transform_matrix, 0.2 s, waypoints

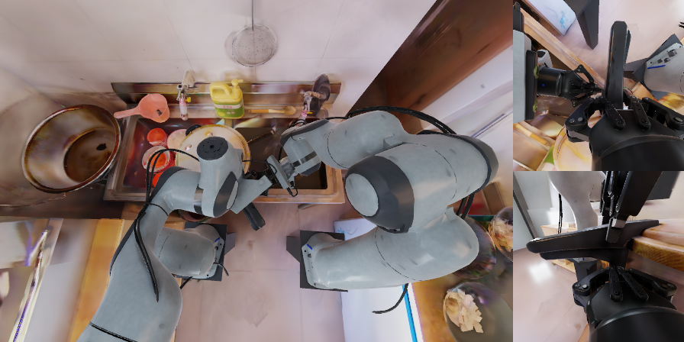R 217 91 136, -52 84 -18, 85 53 0, 0. L 196 103 204, -12 -9 -99, -69 72 2, 42. Camera 83 20 911, 28 4 -96, 7 -100 -2
right matrix: -0.096 0.851 -0.517 0.217 0.158 0.526 0.836 0.091 0.983 -0.002 -0.184 0.136; gripper: 0.000
left matrix: -0.713 -0.690 -0.124 0.196 -0.685 0.723 -0.088 0.103 0.150 0.022 -0.988 0.204; gripper: 0.042

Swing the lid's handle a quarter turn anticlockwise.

right matrix: -0.092 0.839 -0.537 0.209 0.148 0.545 0.825 0.098 0.985 -0.003 -0.174 0.139
left matrix: -0.632 -0.767 -0.109 0.216 -0.757 0.642 -0.124 0.081 0.165 0.004 -0.986 0.205; gripper: 0.002
